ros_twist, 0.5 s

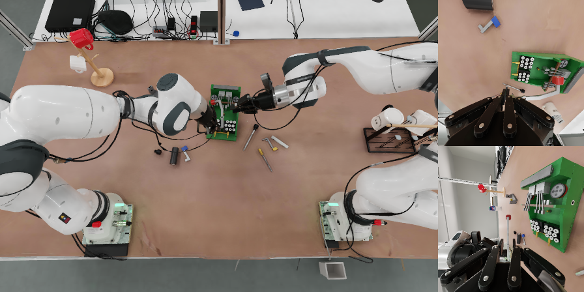R 398 -40 209, -3 92 -40, 0 -40 -92, 26. L 321 34 195, 3 -39 -92, 100 -3 5, 5. Camera -88 20 1054, 35 1 -94, 0 -100 -1

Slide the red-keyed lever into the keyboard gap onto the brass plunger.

right_twist: {linear: {x: 0.000, y: 0.000, z: 0.000}, angular: {x: 0.00, y: 0.00, z: 0.00}}
right_gripper: {position: 0.026}
left_twist: {linear: {x: 0.000, y: 0.001, z: -0.001}, angular: {x: 0.00, y: 0.00, z: 0.01}}
left_gripper: {position: 0.000}
